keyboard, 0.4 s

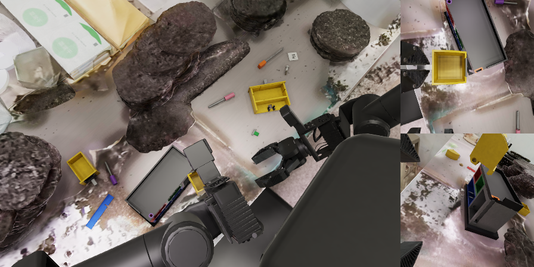R 144 849 159, -80 47 -37, 7 69 72, 107. L 27 722 81, -10 97 20, 87 -1 49, 8. Camera 946, 0 95 31, 100 0 0

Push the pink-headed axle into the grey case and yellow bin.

L> d18 f49 w5 i1 q8 x8
